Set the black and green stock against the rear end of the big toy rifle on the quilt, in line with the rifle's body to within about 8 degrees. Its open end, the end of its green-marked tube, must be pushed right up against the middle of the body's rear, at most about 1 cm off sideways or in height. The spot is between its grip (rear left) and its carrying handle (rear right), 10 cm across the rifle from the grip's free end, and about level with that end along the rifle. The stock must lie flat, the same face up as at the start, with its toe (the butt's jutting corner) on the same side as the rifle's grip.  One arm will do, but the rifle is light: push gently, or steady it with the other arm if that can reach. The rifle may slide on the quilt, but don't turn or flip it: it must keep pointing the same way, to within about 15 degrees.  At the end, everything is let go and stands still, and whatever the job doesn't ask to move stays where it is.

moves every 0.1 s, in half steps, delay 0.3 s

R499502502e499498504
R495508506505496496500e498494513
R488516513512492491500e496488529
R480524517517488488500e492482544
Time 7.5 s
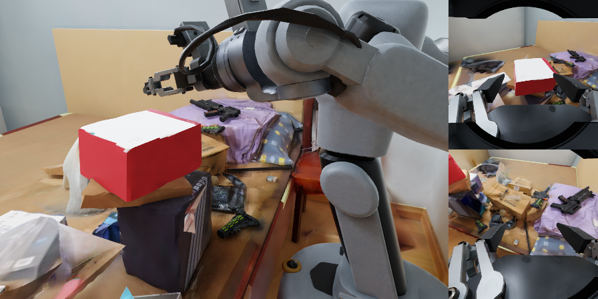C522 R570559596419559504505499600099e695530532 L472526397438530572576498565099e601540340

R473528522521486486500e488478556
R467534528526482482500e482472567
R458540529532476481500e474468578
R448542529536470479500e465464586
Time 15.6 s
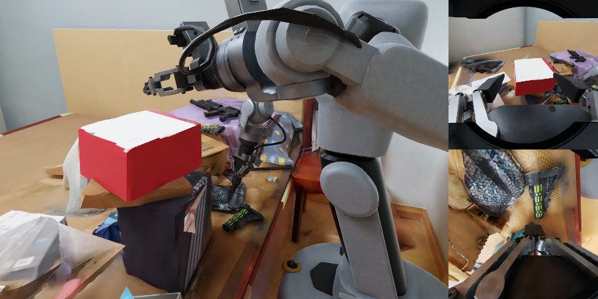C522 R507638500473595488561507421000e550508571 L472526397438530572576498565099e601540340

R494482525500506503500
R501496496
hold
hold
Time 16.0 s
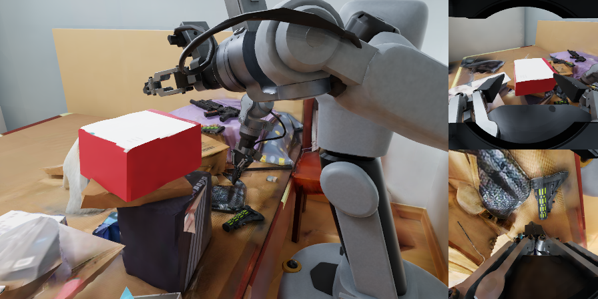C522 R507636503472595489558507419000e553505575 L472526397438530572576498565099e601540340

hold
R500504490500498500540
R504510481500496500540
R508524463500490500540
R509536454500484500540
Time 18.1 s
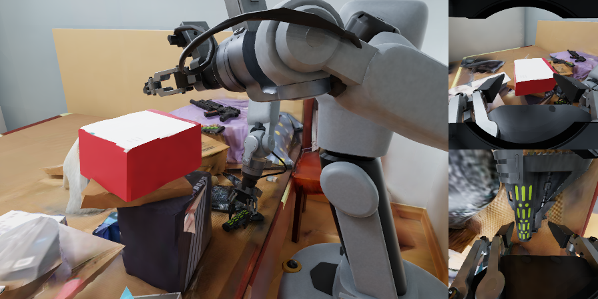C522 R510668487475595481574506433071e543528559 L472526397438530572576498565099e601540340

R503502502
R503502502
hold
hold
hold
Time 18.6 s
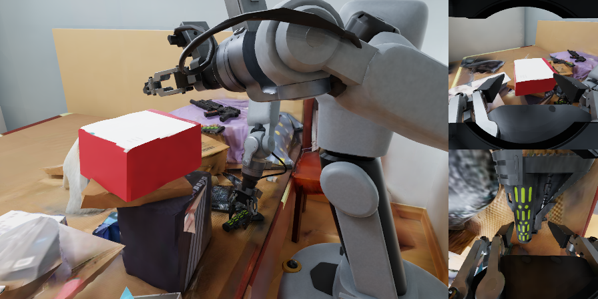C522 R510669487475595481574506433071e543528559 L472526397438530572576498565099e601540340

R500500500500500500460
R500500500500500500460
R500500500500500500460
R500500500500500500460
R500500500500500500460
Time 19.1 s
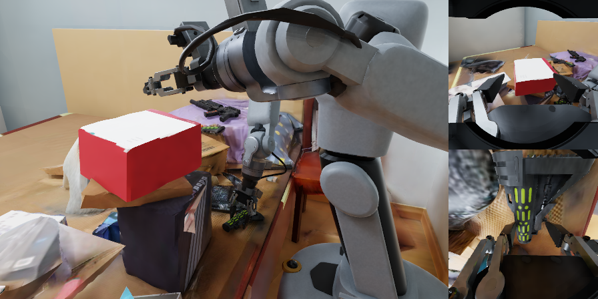C522 R510669488475595481574506433056e543528559 L472526397438530572576498565099e601540340

R500500500500500500460
hold
hold
hold
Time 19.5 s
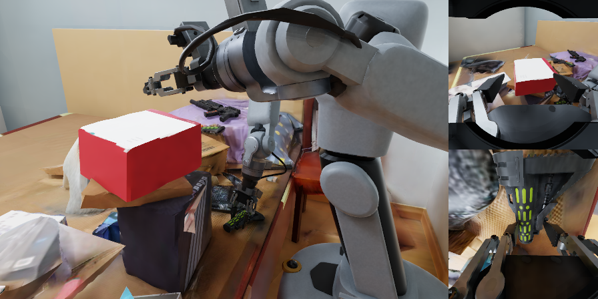C522 R510669488475595481574506433052e543528559 L472526397438530572576498565099e601540340

hold
R500492500
R500484500
R499468502
R497454500
R494430501
R496412502
R495394514499506502490
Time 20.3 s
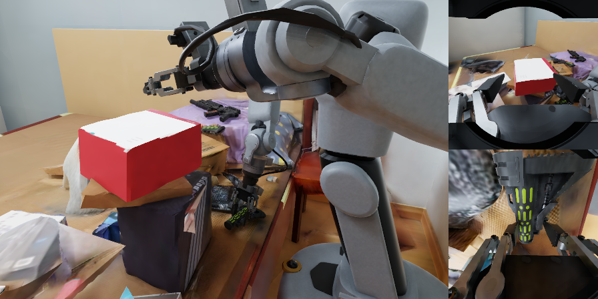C522 R511665488476595482574506433052e543525560 L472526397438530572576498565099e601540340

R498386523499510502490
R499386542499518502490
R499392552499522502490
R499402567499526502490
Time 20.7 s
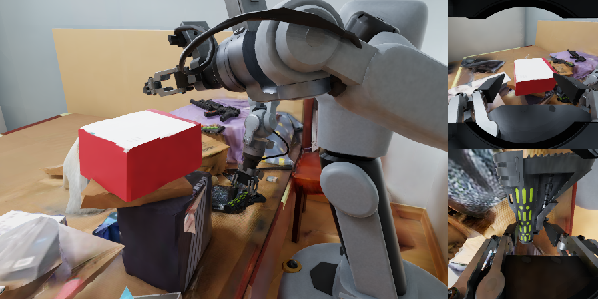C522 R511648491475595483572506431052e546513567 L472526397438530572576498565099e601540340

R498410576499528502490
R501422588499532502490
R500430593499534504490
R502440597500536503490e579444535
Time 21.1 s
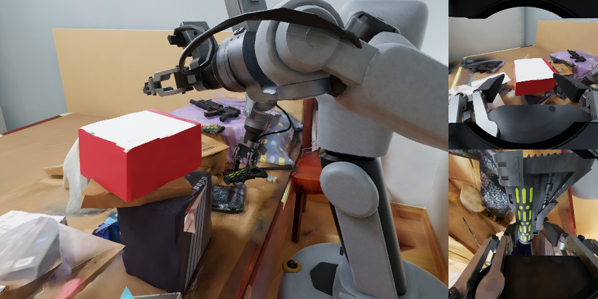C522 R512628505473595487559506419052e558498578 L472526397438530572576498565099e601540340

R505450599500536500490e575448527
R502456604502536501490
R503462605502538501490
R504466601500538503490
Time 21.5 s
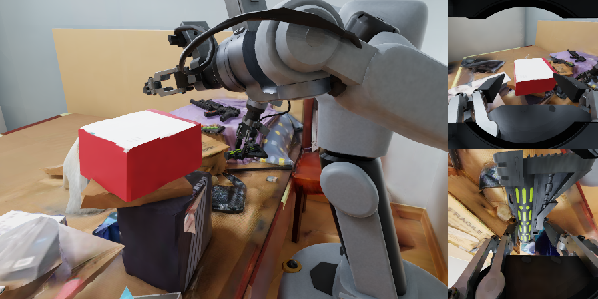C522 R512615524469595494537506407052e575488587 L472526397438530572576498565099e601540340

R503470600500536503490
R504474601500538500490e558480509
R502474604502538501490e551480506
R499476607502538504490
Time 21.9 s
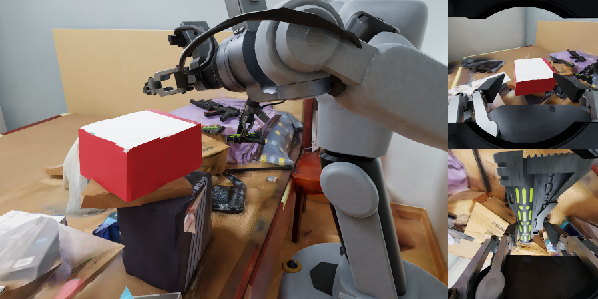C522 R513608545468595503511507401052e590483592 L472526397438530572576498565099e601540340

R501480606500538503490
R501482606500538500490
R501482608502538501490
R501482611500538503490
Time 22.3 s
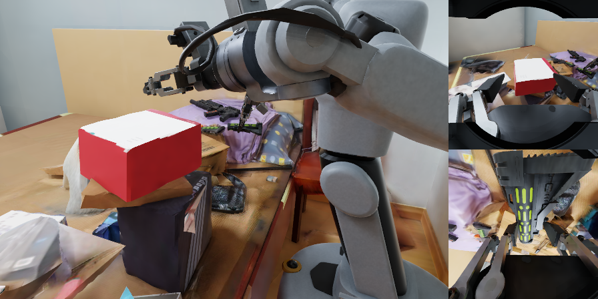C522 R514604565470595511484507402052e601481594 L472526397438530572576498565099e601540340

R503484612500540503490
R501486618502540501490e511492498
R501488621502538501490e502492497
R502488627502536501490
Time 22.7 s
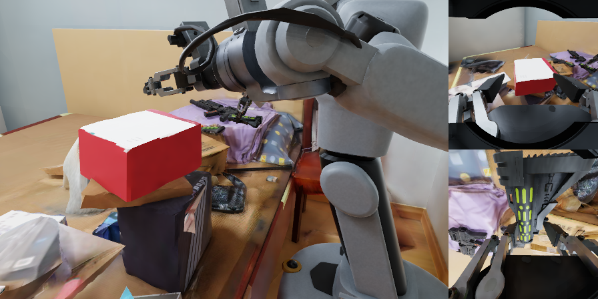C522 R516601586473595519458506409052e608482595 L472526397438530572576498565099e601540340

R504490628502536501490
R504494628502536501490
R505496626502534501490
R505496616502526501490
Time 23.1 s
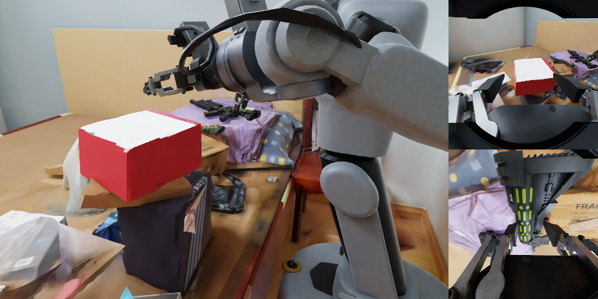C522 R516599609479594525436506423052e609482594 L472526397438530572576498565099e601540340

R504496608502522501490
R499498587500518503490
R497498570500514503490
R496498545500508503490
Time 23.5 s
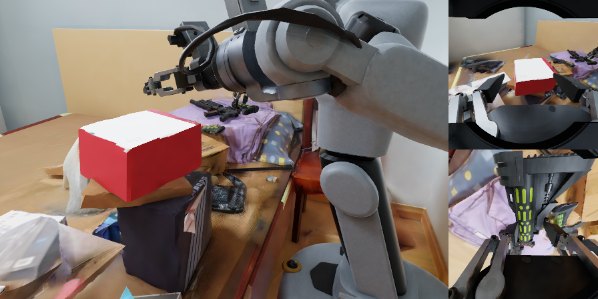C522 R518599632485594530422507438052e606483595 L472526397438530572576498565099e601540340

R496496529e482492497
R493496512e485490496
R498494509
R499496502
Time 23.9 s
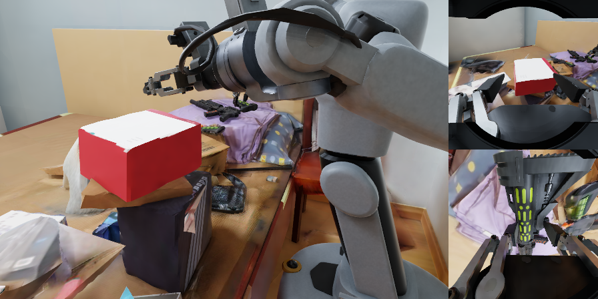C522 R519600645486594531417506445052e603485595 L472526397438530572576498565099e601540340

R497496500
R497496500
hold
hold
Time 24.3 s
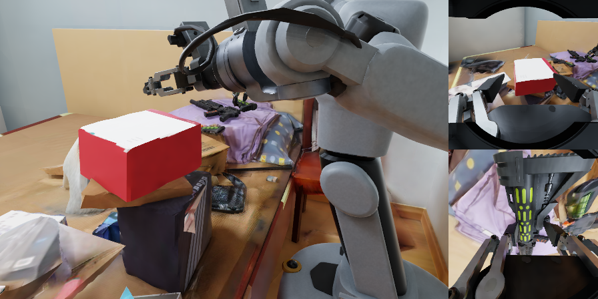C522 R518599646486594531417506445052e602484594 L472526397438530572576498565099e601540340

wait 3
R503508502
R505518506
R513542512
R520558517
R521570516
R516572515
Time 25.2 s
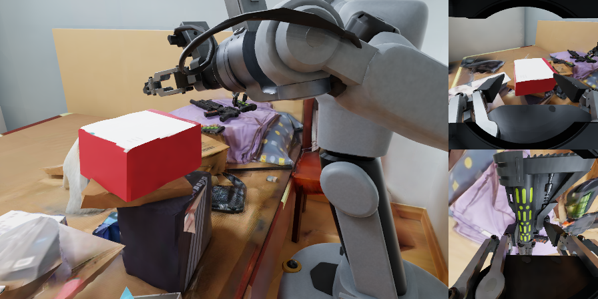C522 R518601646485594531417505445052e601485595 L472526397438530572576498565099e601540340

R511562508
R506550505
R502532504
R500520503
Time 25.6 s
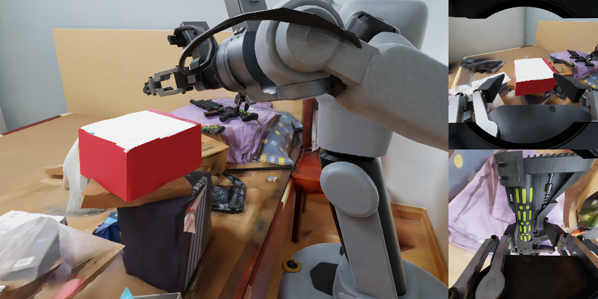C522 R521614649485594531417505445052e598490595 L472526397438530572576498565099e601540340

R498508503
R496502499
R496500499
R496498499
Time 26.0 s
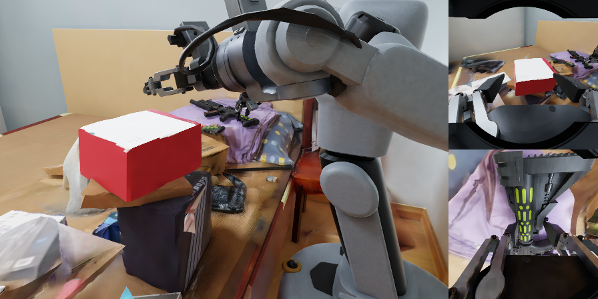C522 R522621650486594531417506445052e596493595 L472526397438530572576498565099e601540340

hold
hold
hold
hold
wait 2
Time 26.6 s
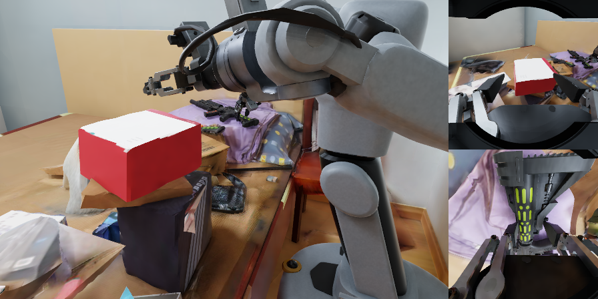C522 R522621650486594531417506445052e596493595 L472526397438530572576498565099e601540340

R496502505
R493502510
R491500516
R491500518
R491500518
R490500517
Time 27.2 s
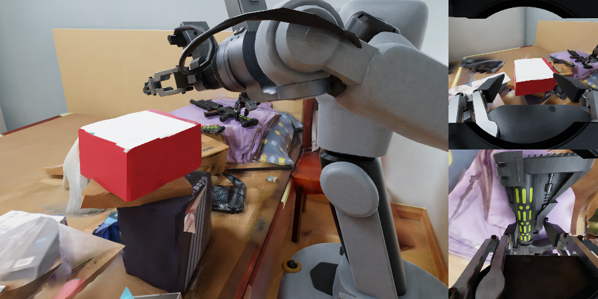C522 R521621651486594531417506445052e594494595 L472526397438530572576498565099e601540340

R491500516
R491498516
R494498511
R498498506
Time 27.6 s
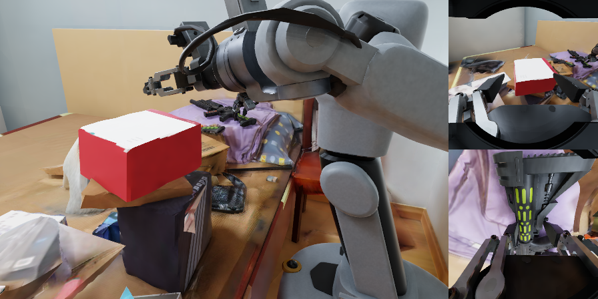C522 R519621653486594531417506445052e592495595 L472526397438530572576498565099e601540340

hold
hold
hold
R499500502499500502520
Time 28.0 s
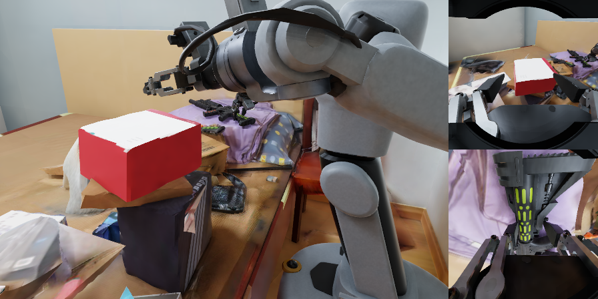C522 R518621655486594531417506445052e590495595 L472526397438530572576498565099e601540340

R500500500499500502520
R502500501500500500517
R503500500500500500505
hold
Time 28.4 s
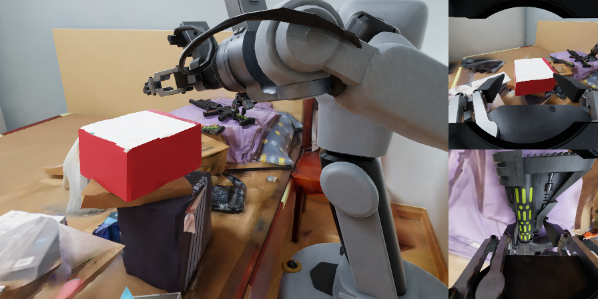C522 R518621655485594531417505445059e590496595 L472526397438530572576498565099e601540340

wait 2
R501492498
R502484494
R506464489
R509450484
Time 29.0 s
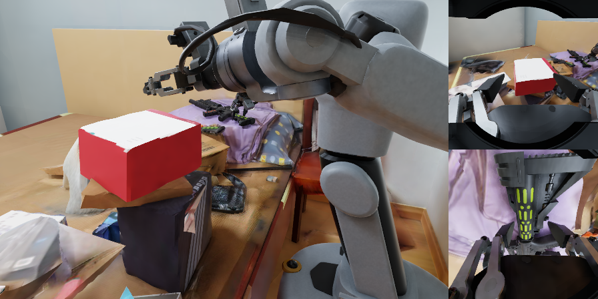C522 R518621655485594531417505445070e591495595 L472526397438530572576498565099e601540340

R513434480
R514428475
R511434478e532458494
R509448482e522464494
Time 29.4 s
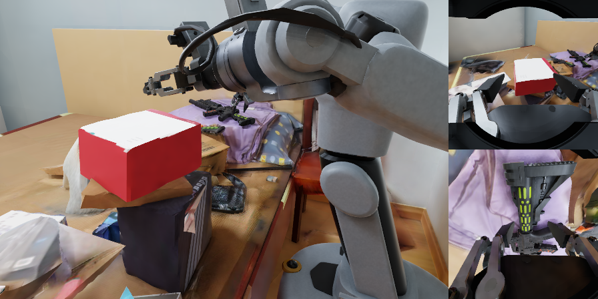C522 R519612653485594531417505445070e596490595 L472526397438530572576498565099e601540340

R511468488
R509482492
R509494494
R507500498
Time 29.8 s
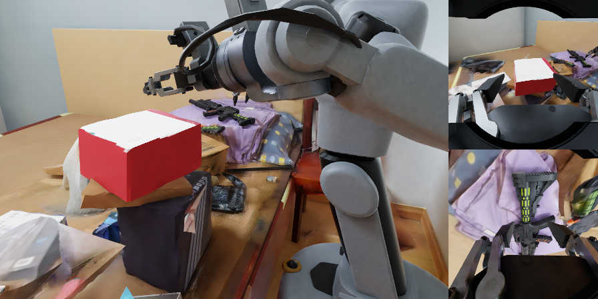C522 R520599650485594531417505445070e602483594 L472526397438530572576498565099e601540340

R506504499
R506504499
R506504499
R503502500
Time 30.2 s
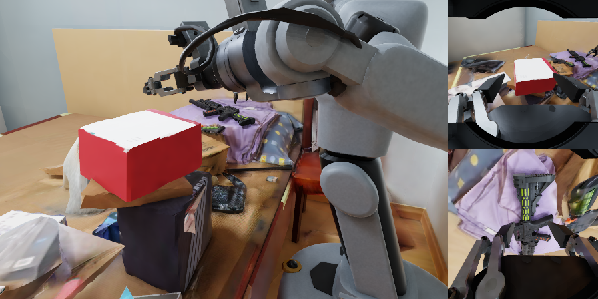C522 R521597649485594531417505445070e604482594 L472526397438530572576498565099e601540340

hold
hold
hold
hold
hold
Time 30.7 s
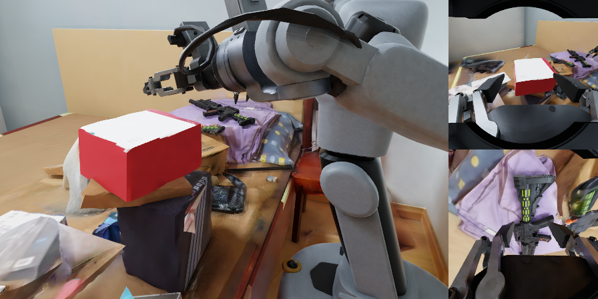C522 R521598649485594531417505445070e604482594 L472526397438530572576498565099e601540340

hold
hold
hold
hold
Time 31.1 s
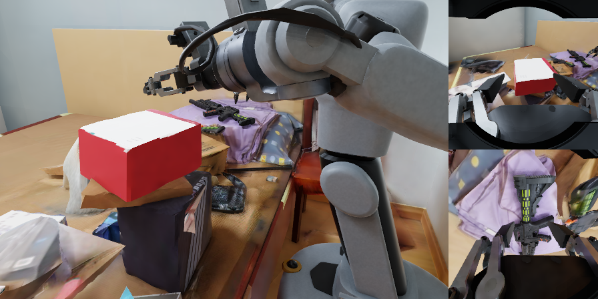C522 R521598649485594531417505445070e604482594 L472526397438530572576498565099e601540340

hold
hold
hold
hold
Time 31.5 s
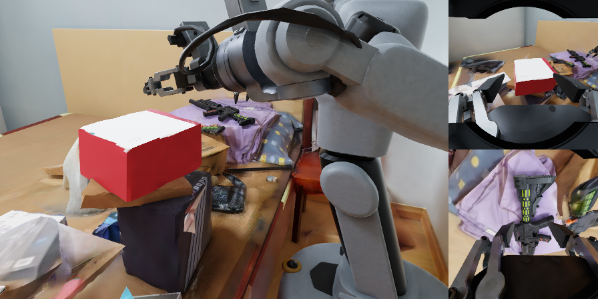C522 R521598649485594531417505445070e604482594 L472526397438530572576498565099e601540340

done
